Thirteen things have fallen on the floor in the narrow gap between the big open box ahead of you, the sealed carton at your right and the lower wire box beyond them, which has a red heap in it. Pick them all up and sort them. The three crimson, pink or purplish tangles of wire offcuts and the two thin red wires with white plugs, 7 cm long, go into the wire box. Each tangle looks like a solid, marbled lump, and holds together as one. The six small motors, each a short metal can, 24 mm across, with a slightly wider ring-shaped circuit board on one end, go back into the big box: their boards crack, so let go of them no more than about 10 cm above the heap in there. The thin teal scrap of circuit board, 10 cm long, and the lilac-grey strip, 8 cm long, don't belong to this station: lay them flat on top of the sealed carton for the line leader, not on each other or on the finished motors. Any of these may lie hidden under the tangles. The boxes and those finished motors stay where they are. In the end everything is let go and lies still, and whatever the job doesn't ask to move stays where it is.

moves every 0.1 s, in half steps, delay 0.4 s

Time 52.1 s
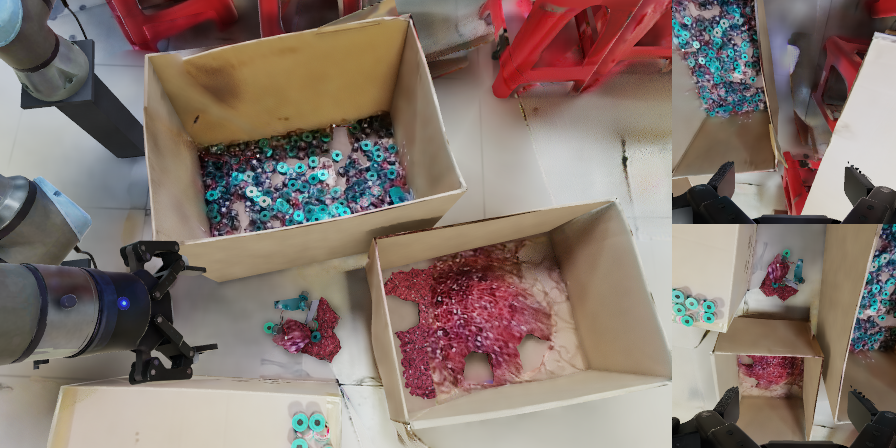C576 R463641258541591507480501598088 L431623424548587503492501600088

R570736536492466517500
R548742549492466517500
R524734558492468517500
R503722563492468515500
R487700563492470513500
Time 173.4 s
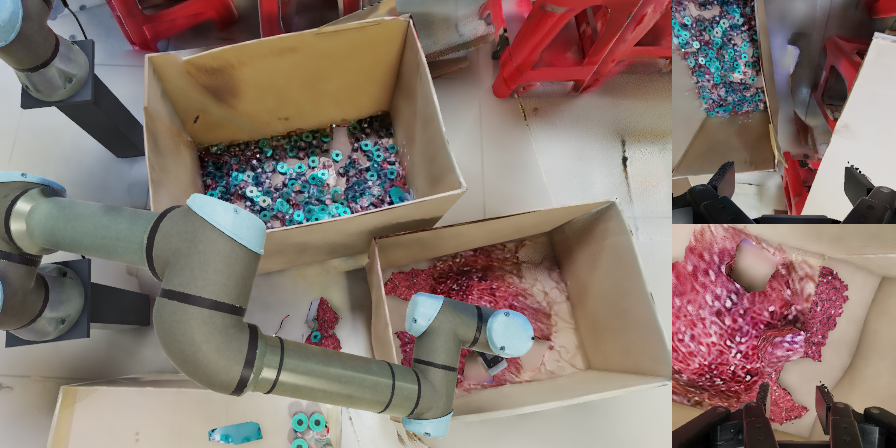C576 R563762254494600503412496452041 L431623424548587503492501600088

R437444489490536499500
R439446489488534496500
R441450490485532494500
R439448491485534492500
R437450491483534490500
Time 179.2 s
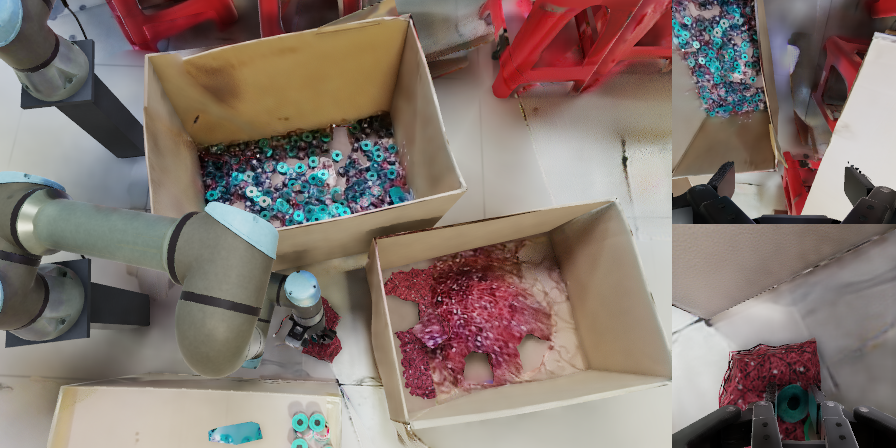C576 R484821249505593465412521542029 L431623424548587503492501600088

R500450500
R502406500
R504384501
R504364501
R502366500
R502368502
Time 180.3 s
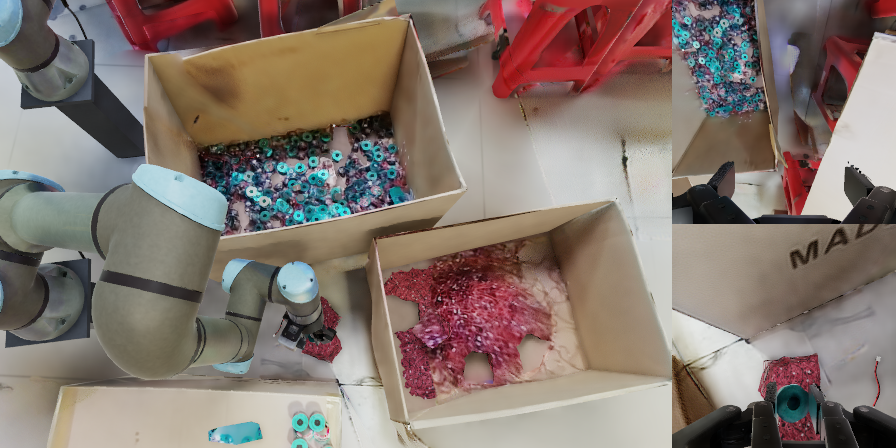C576 R484787249505594465412520542029 L431623424548587503492501600088

R497372522
R496372528
R492376539
R492378545498500500490
R487388561
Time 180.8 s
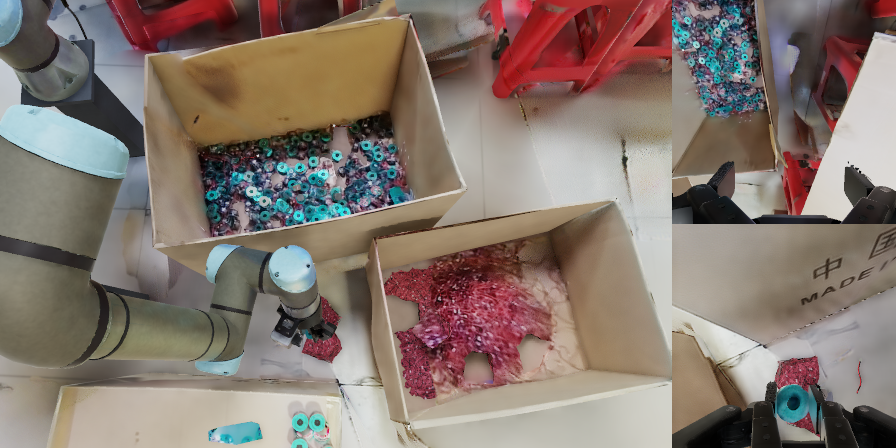C576 R484758252505594465412520542029 L431623424548587503492501600088

R486392571496500499490
R480402584
R477406590496500497490
R472414595
R472416599496500499490
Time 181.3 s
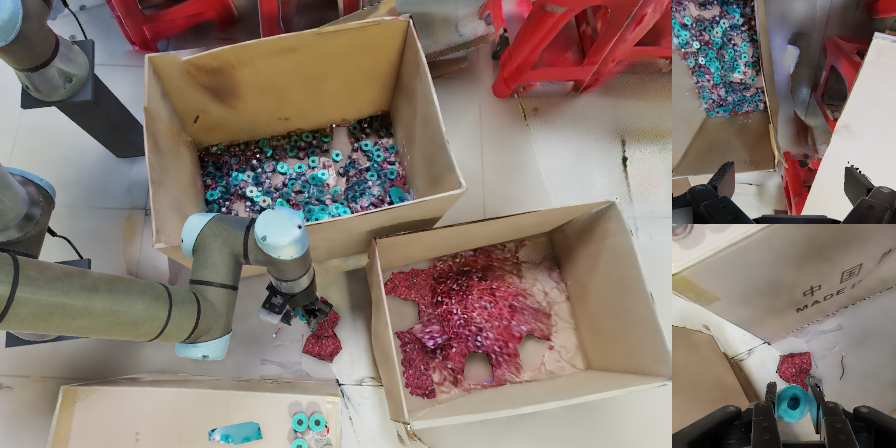C576 R482731262505593465412520542029 L431623424548587503492501600088

R472420601
R471422603496500499490
R470424601
R467424602496500499490
R467422602
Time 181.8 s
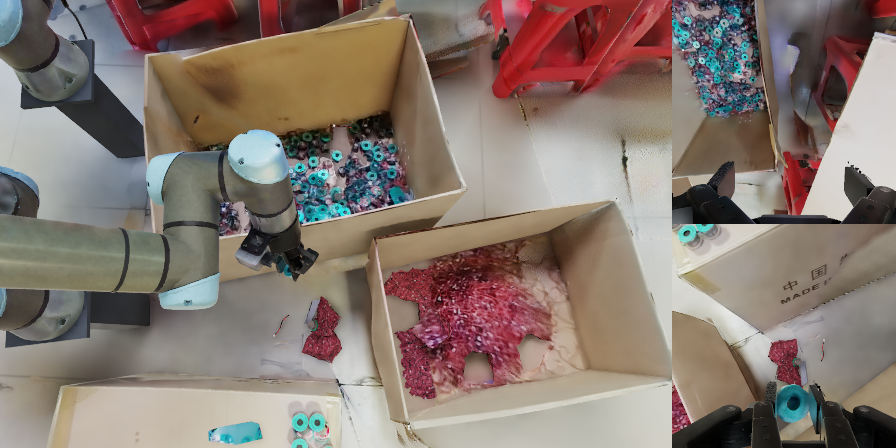C576 R476712283505593462412522542029 L431623424548587503492501600088

R467422602496500499490
R468422600
R467422602
R479450566
R492478529
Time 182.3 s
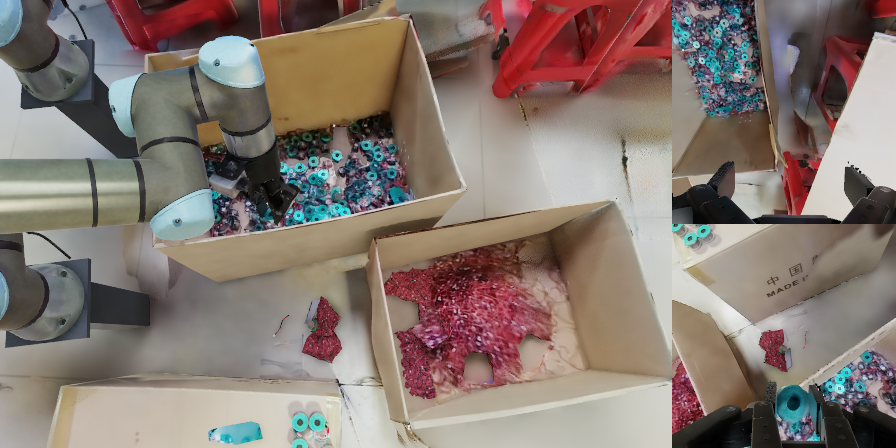C576 R468695306504592460412522541029 L431623424548587503492501600088

hold
hold
hold
hold
R508506503
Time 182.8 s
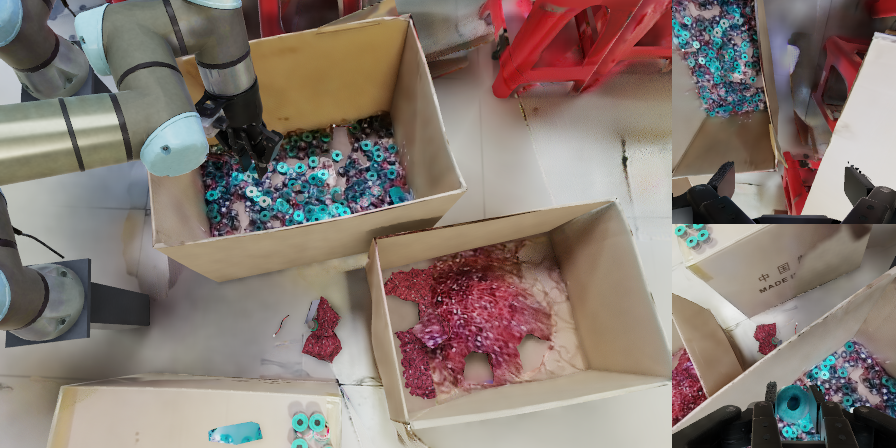C576 R463684322505591459412523541029 L431623424548587503492501600088

R524530516
R548568533502500498490
R569612552504500499490
R582650566506500499490
R587686573508500499490
R580716576508500499490
R568740574508500499490
R550756572508500501490
R530764561510500501490
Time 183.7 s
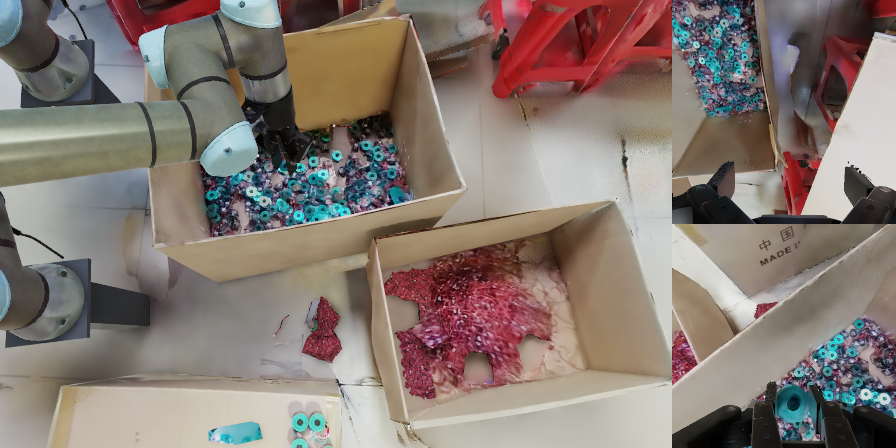C576 R477705331506592462412523542029 L431623424548587503492501600088

R509760550510500499490
R491748537508498499490
R476720527506498499490
R469686518506500501490
R468642510
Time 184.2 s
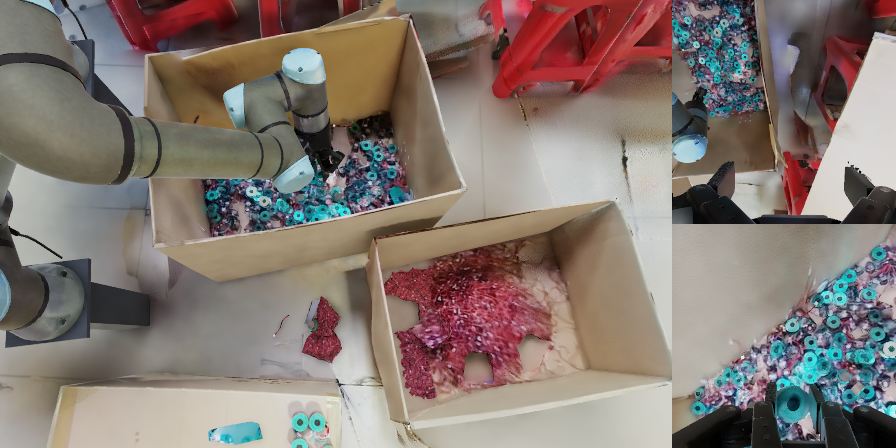C576 R490760347506595469412520543029 L431623424548587503492501600088

R477588505
R488540502
R496510501
hold
R496502501
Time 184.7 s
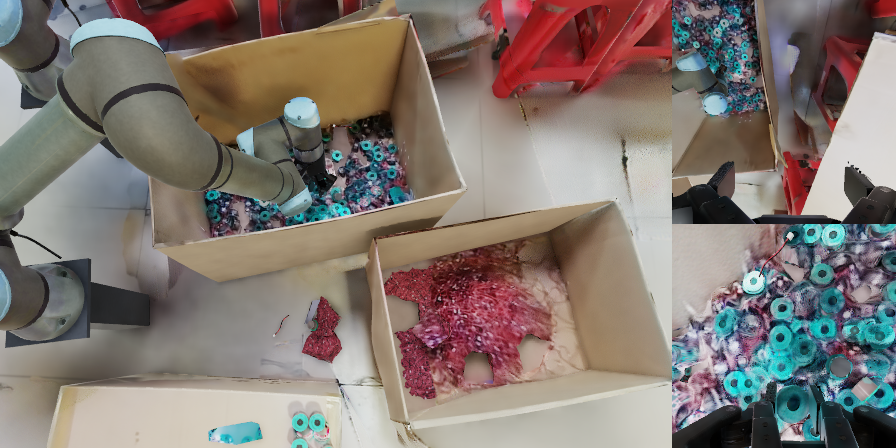C576 R485803351507596474412518544029 L431623424548587503492501600088

R496502501
R498502502
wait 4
R500500500500498500516
R500500500500498500516
R500500500500500500516
R498500500500500500508
hold
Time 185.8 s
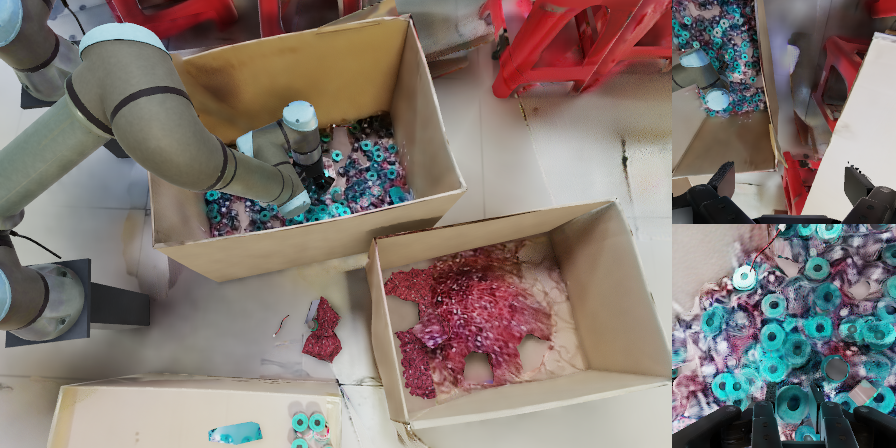C576 R484806352507596473412518544029 L431623424548587503492501600088

hold
hold
hold
hold
hold
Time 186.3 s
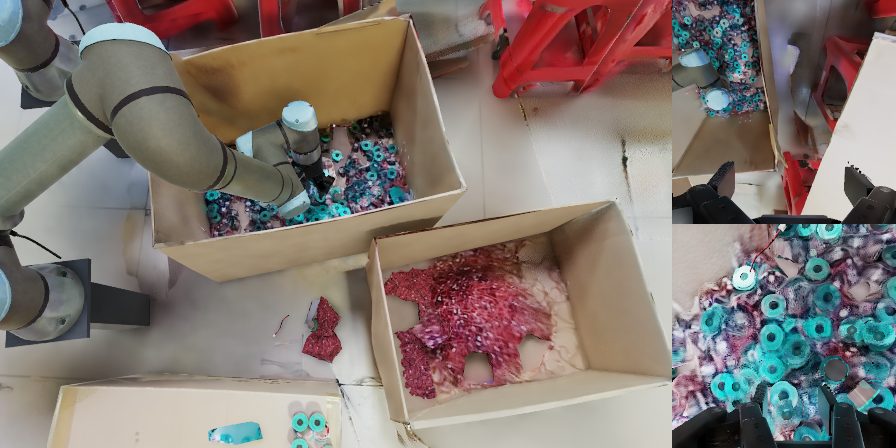C576 R484806352507596473412518543045 L431623424548587503492501600088

hold
R500476500
R500450500
R500406498
R500380498
R499362496
R499362494
R497366490500502500500
R496366485
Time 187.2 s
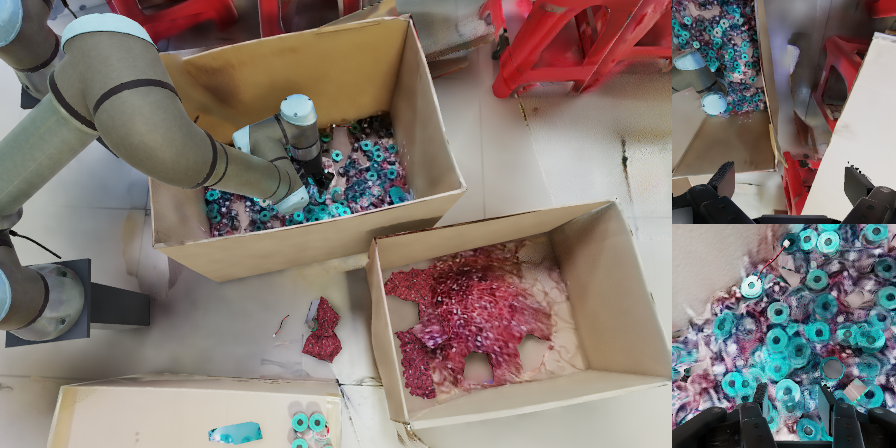C576 R484795352507596473412518543045 L431623424548587503492501600088

R495366481
R493366477502502498500
R492366471
R491368464500504498500
R491372452
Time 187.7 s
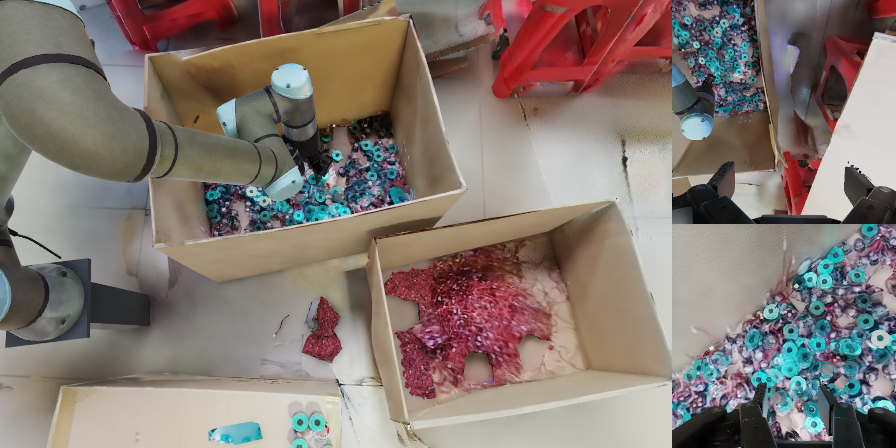C576 R483765350507596473412518544045 L431623424548587503492501600088

R490376444
R492384430
R493390424500502500500
R496398411504502501500
R499402405508502499500
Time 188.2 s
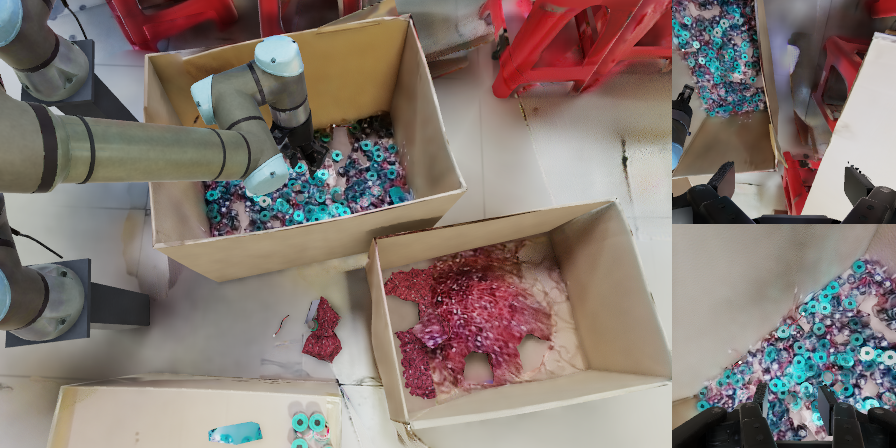C576 R481735342507596474413519545045 L431623424548587503492501600088

R504412398516502498500
R509416396523502497500
R513420393527502496500
R517422393529500496500
R521424394527500496500
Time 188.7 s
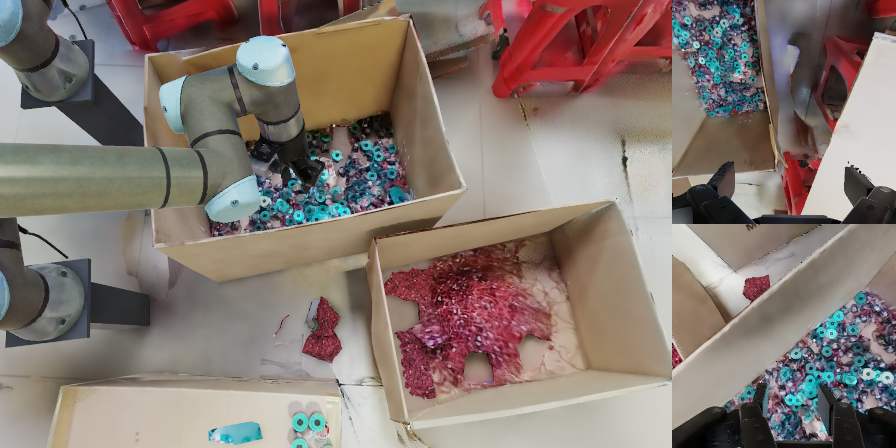C576 R480712323507597477413517547045 L431623424548587503492501600088

R523424392525500497500
R516450432514500498500
R508476469506500499500
hold
hold
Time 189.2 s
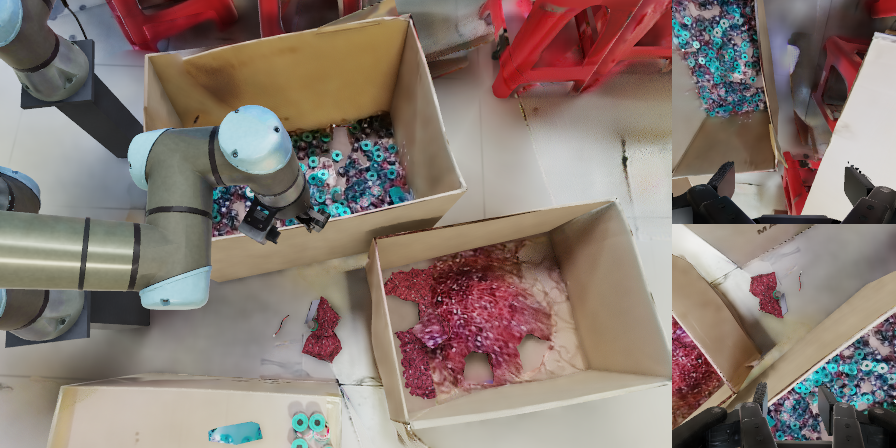C576 R483694300510599497414510550045 L431623424548587503492501600088

hold
R505506497500502500500
R520530489498508500500
R538568477498514500500
R556608463496522499500
R561644454496528501500
R562674444494534501500
R553700439494538501500
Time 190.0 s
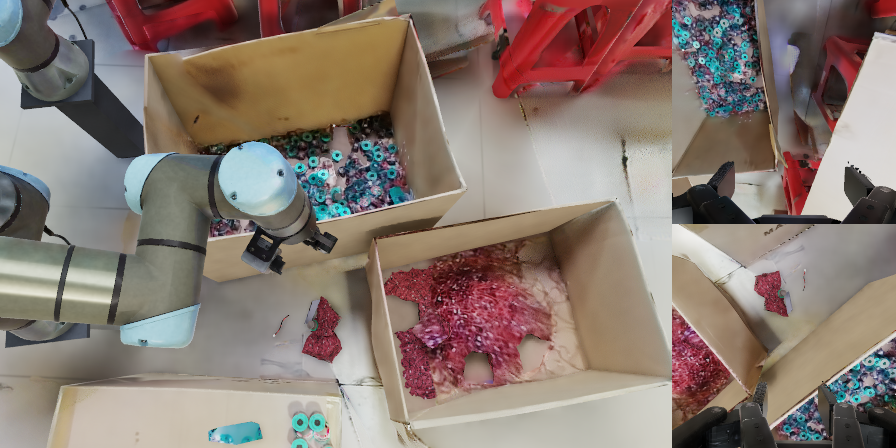C576 R487692292511599501415509553045 L431623424548587503492501600088

R540720435492540499500
R519732434492542499500
R497738435492542499500
R474736438492544499500
R453724445492542497500
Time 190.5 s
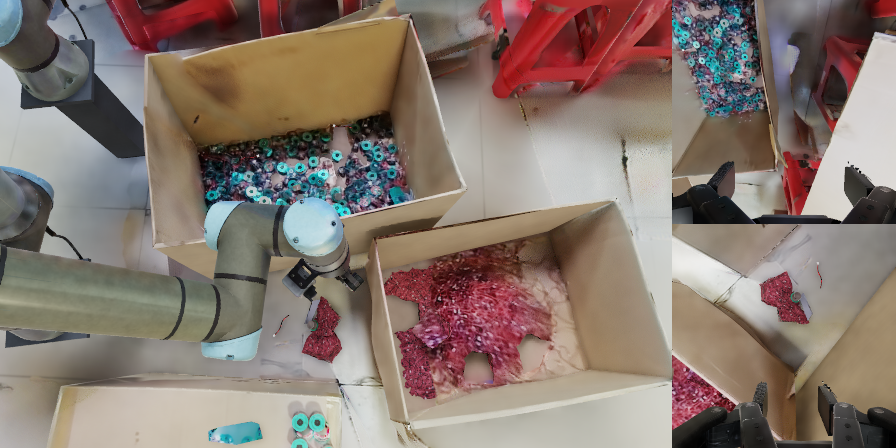C576 R500728281511599494430512571045 L431623424548587503492501600088

R436706453492540497500
R425684459494536497500
R424656469494532497500
R427626475494526497500
R440592483496520497500
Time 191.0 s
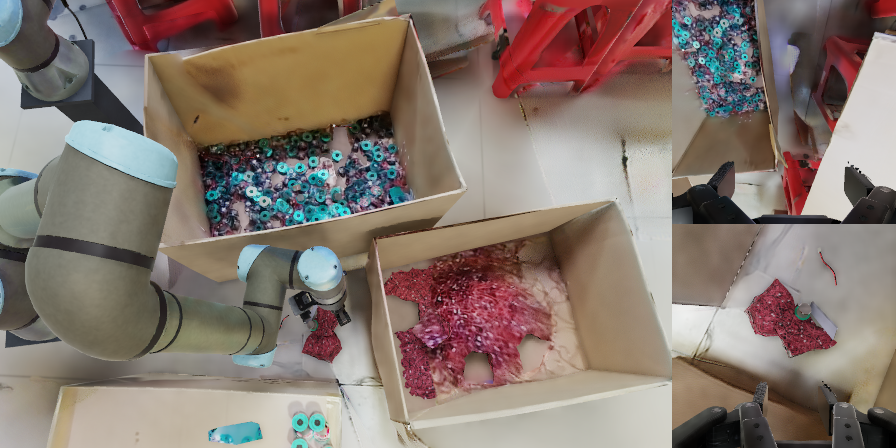C576 R497780268509598484458518589045 L431623424548587503492501600088

R459556490498512500500
R480526495
R492508499
hold
hold
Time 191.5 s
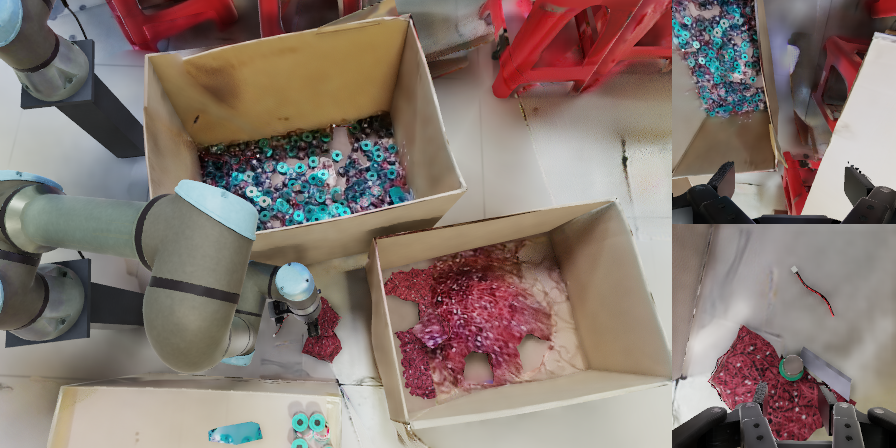C576 R482809261508597479478523595045 L431623424548587503492501600088

hold
R499514496
R499526494
R499524494
R501524496
R501526494
R503534492
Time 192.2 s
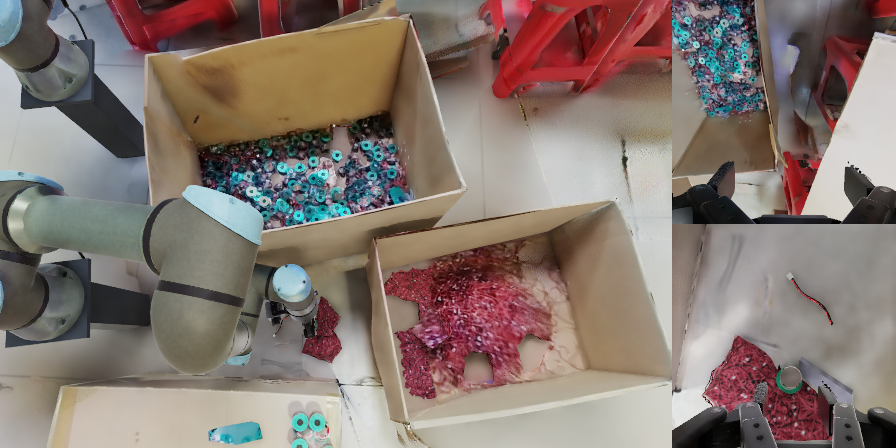C576 R481813261508597478479523595045 L431623424548587503492501600088

R501532492
R501522496
R501516496
R502514498
R501514496
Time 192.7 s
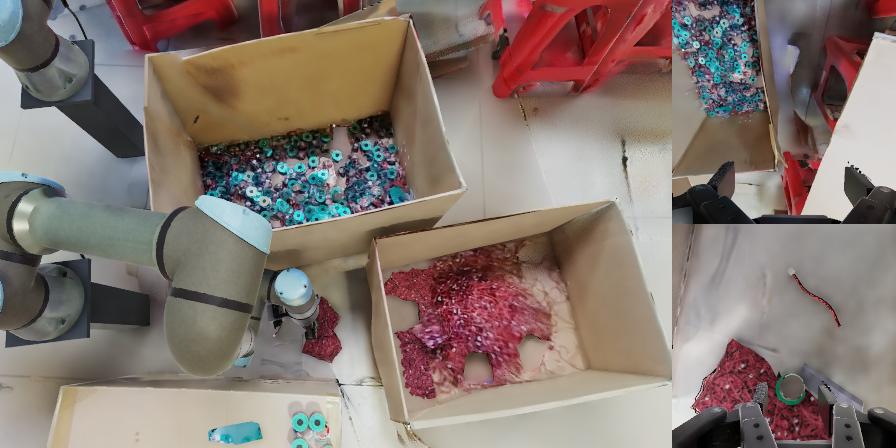C576 R481819259507597478479523595045 L431623424548587503492501600088

R500510498
R500504498500500500460
R500502500500500500460
R498502502500500500460
R498502502500500500475
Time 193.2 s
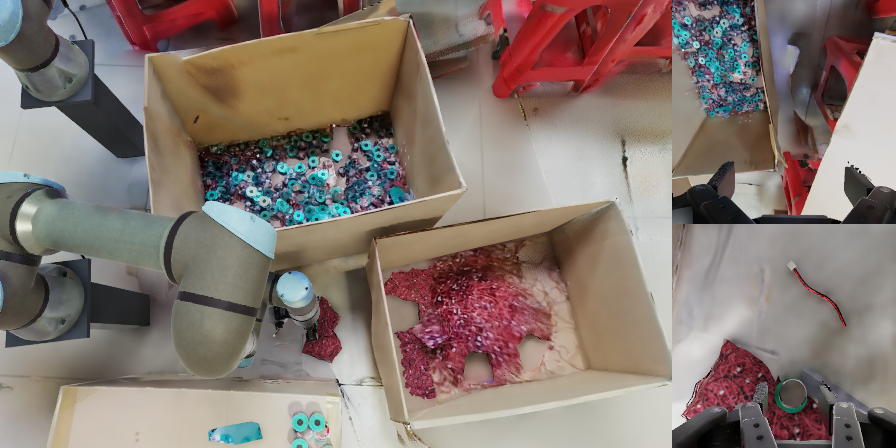C576 R481822259507597478479523595045 L431623424548587503492501600088

R498502502500500500478
R498502502500500500478
R498502502500500500478
hold
hold
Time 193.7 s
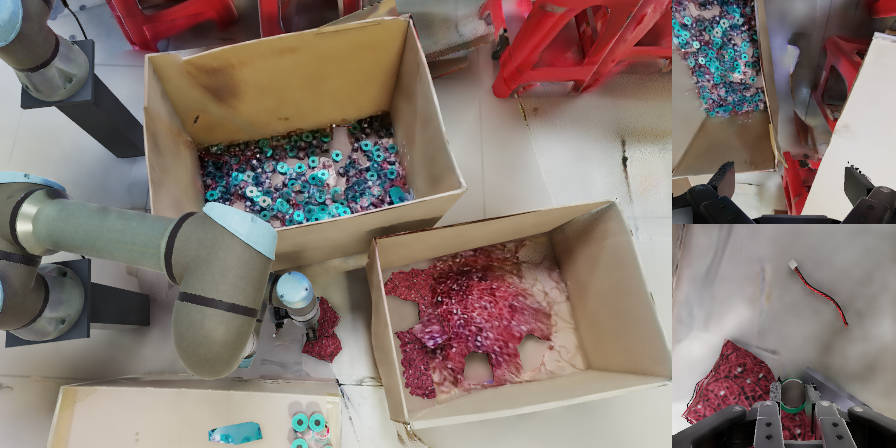C576 R482822258508597478479523595023 L431623424548587503492501600088

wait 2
R498476502
R498452502
R502408500
R504384501
R506368503
R506370503
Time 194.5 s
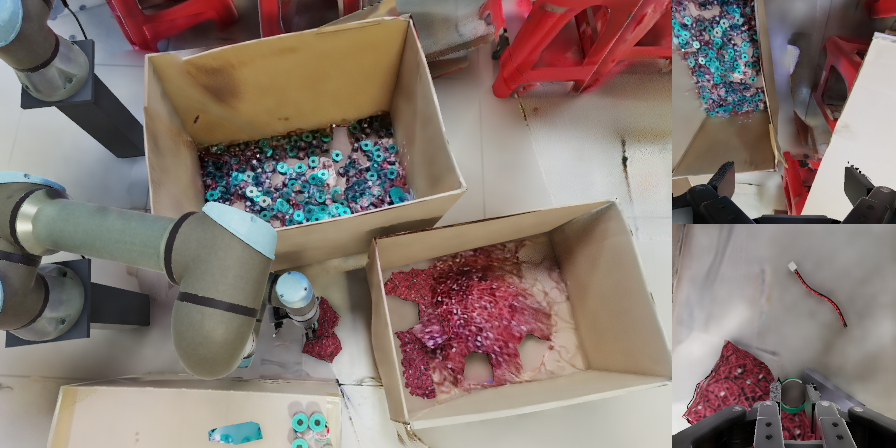C576 R481821259508597478479523595023 L431623424548587503492501600088

R507372505
R507372505
R509372507
R511372508
R512372512
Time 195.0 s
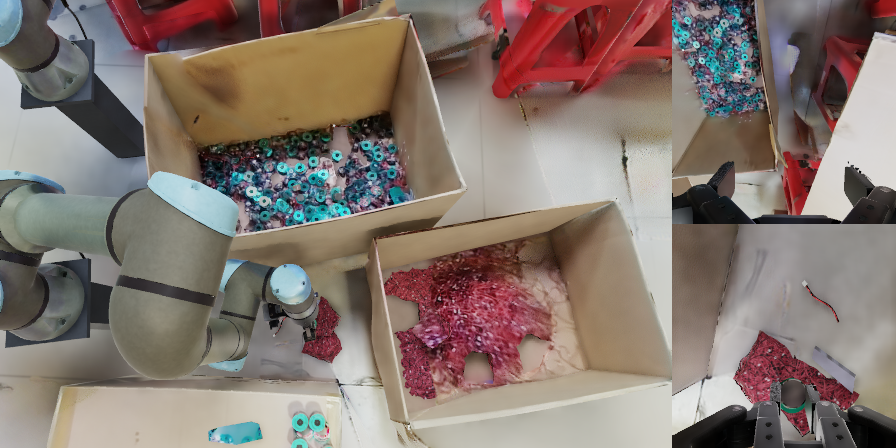C576 R482795259508597478479523595023 L431623424548587503492501600088

R512370514
R513370520
R513372522496500499490
R514376530
R513378534494500499490
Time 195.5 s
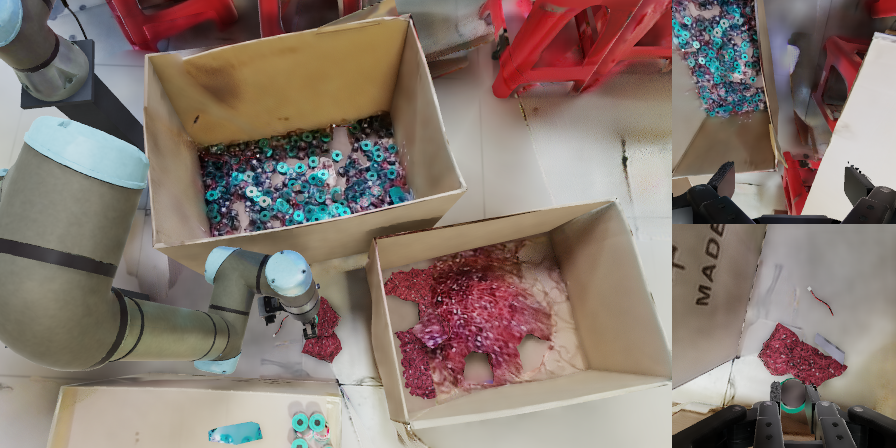C576 R484766261508597478479523595023 L431623424548587503492501600088

R510382544494500499490
R507384551492500499490
R503388563492500499490
R500390571492500499490
R492398582492500499490
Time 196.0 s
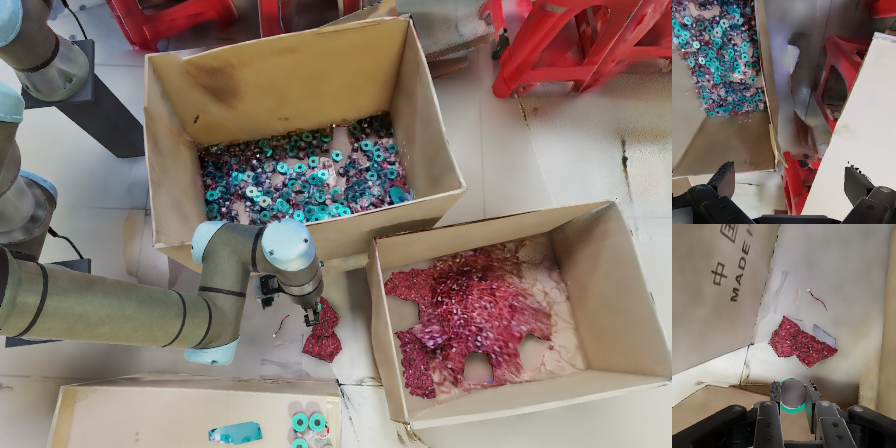C576 R486738267507597476479525594023 L431623424548587503492501600088

R486402587492500499490
R479408592492500499490
R475410593492500499490
R470416595492500499490
R468418596492500499490
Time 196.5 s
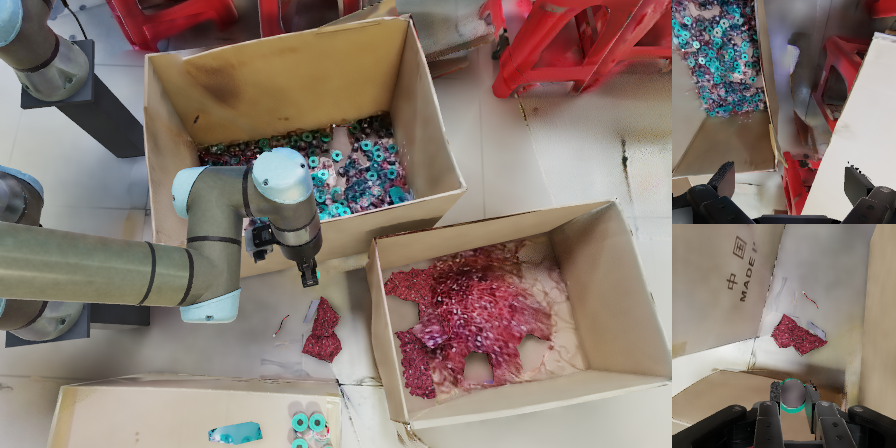C576 R486714282508595470479531593023 L431623424548587503492501600088

R464420598492500499490
R460420599492500499490
R456422597494502499490
R456424597494502499490
R473450561
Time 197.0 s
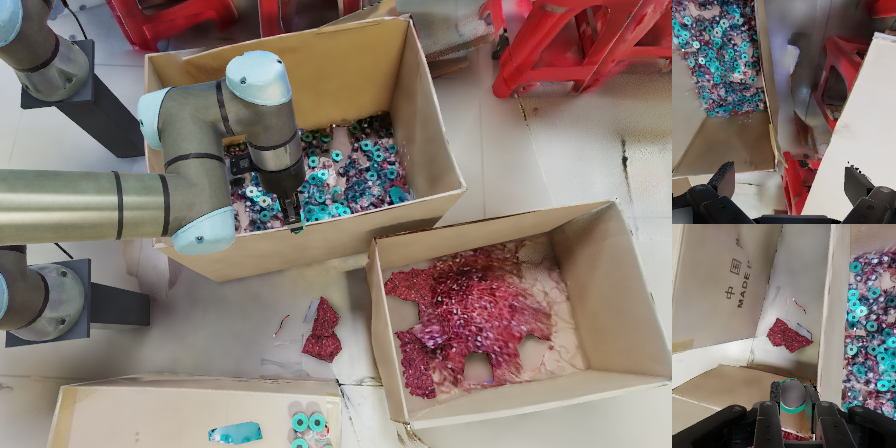C576 R480695303508593464479537591023 L431623424548587503492501600088

R488478527
hold
hold
hold
hold
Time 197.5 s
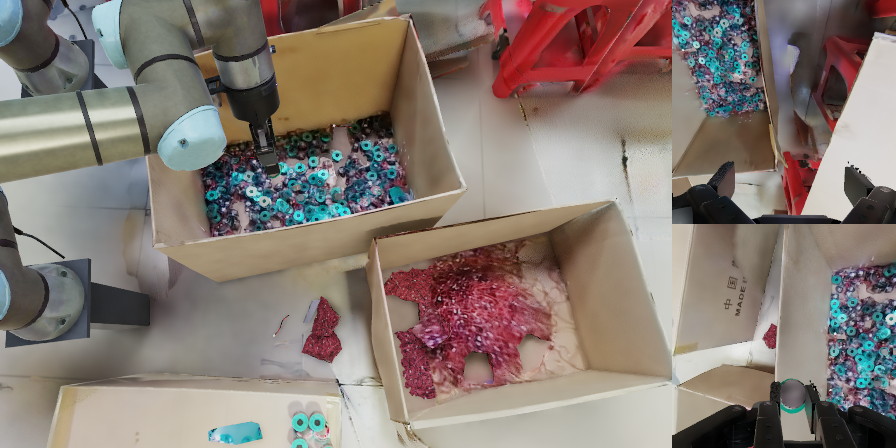C576 R471681322508591460480541589023 L431623424548587503492501600088

R505508505
R522540519502498500490
R543590538504498501490
R560642559506500501490
R565686570508500499490
R562724577508500499490
R548754577508500501490
R528776575508500503490
R505782565510500501490
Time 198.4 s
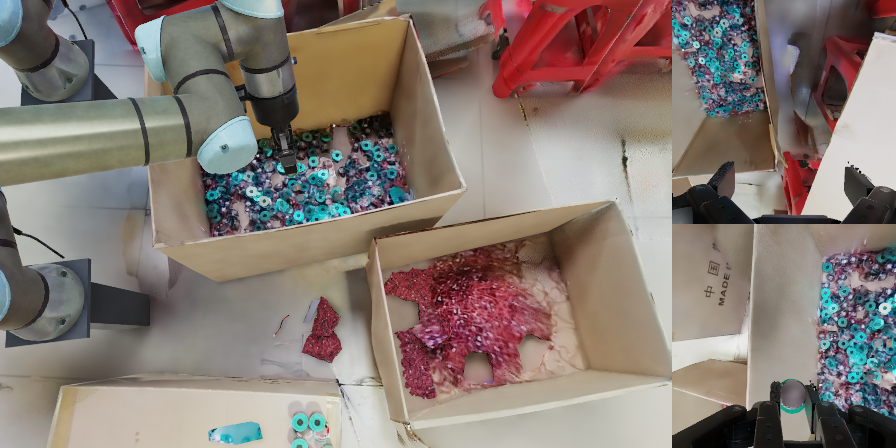C576 R479698329508592462480539590023 L431623424548587503492501600088

R481780552510500501490
R460762539508500501490
R448738527508500503490
R443698518506500501490
R450650509506500501490
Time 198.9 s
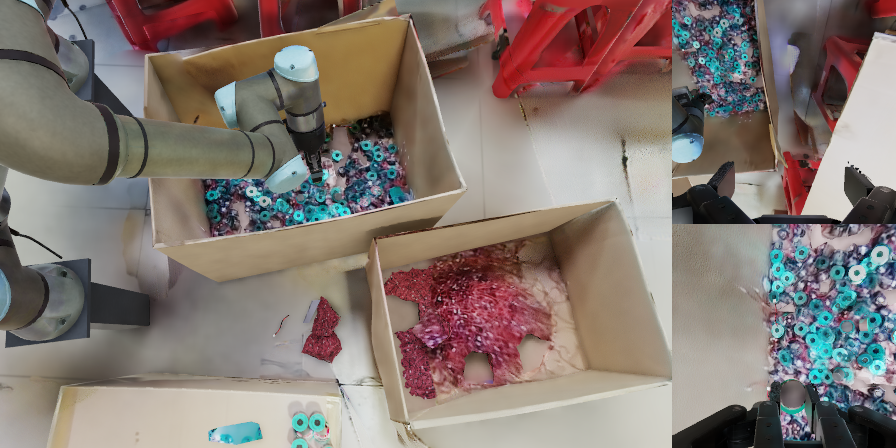C576 R487757345508595469480532592023 L431623424548587503492501600088

R463592505
R482542501
R494512501
hold
hold
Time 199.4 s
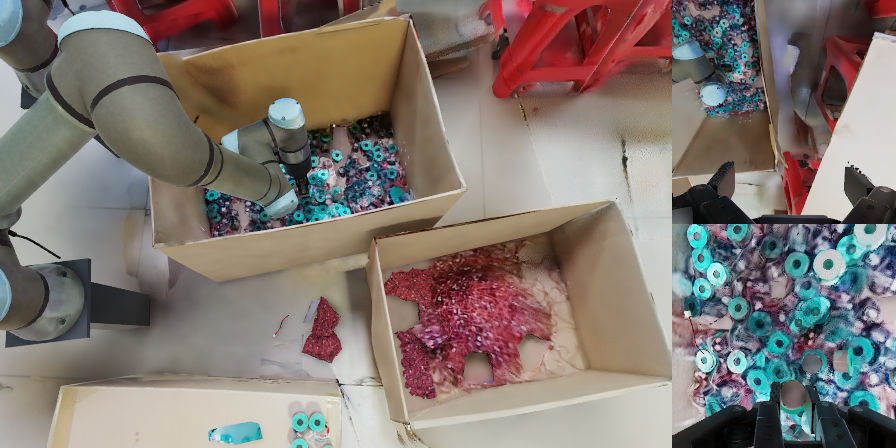C576 R476803350507596474480527594023 L431623424548587503492501600088

hold
hold
hold
R500500502500500500522
R500500500500500500522
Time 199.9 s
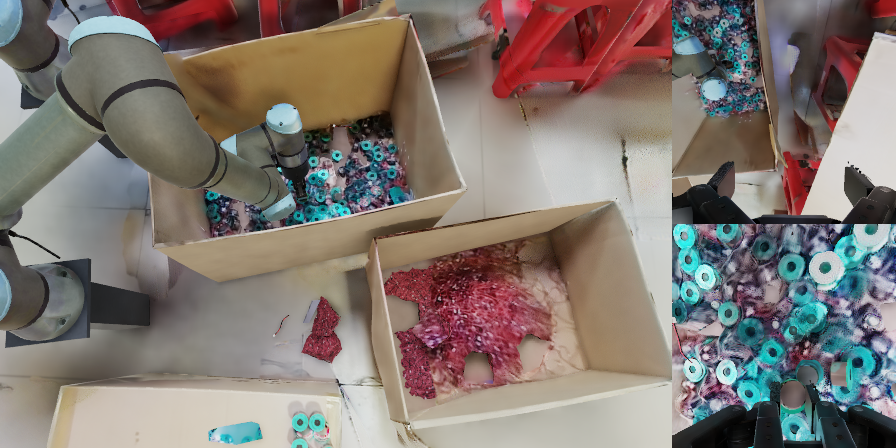C576 R475806350507596474479527594023 L431623424548587503492501600088

R500500500500500500522
R500500500500500500513
hold
hold
hold
hold
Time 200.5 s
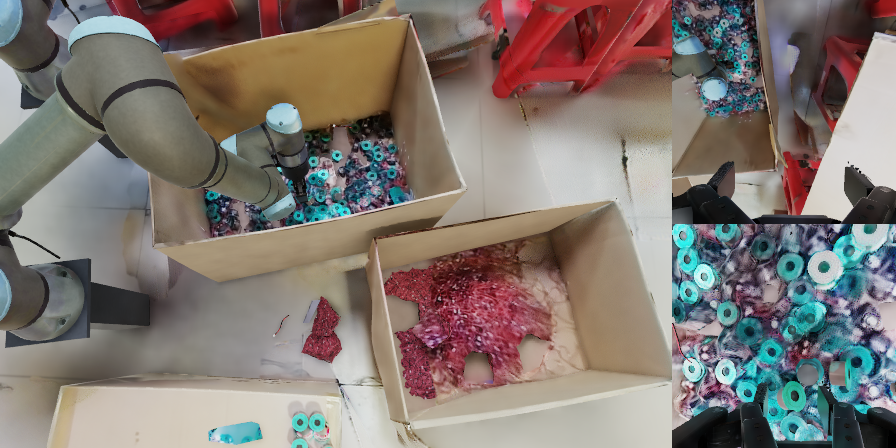C576 R475806350507596474479527594044 L431623424548587503492501600088

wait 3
R500476500
R500450498
R500406498500500500476
R502382498500498500476
R503366494500496502478
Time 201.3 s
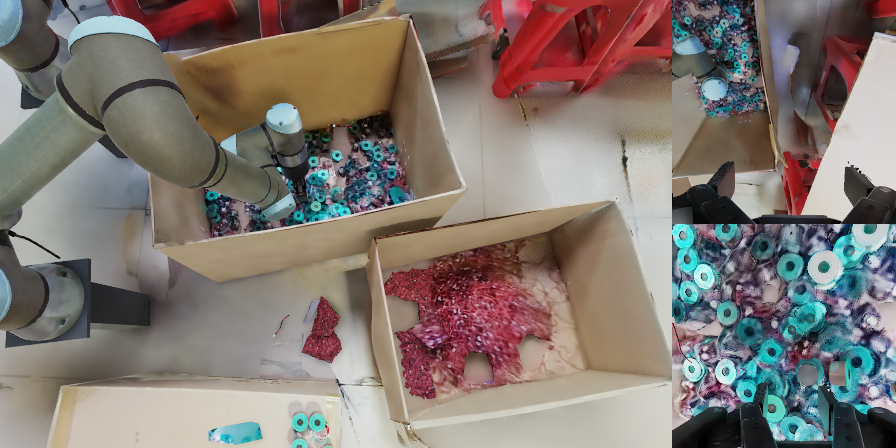C576 R475806350507596474479527594045 L431623424548587503492501600088

R503368492500496502495
R502368488500496502500
R502368486500494500500
R503366480500494500500
R503368476500494500500
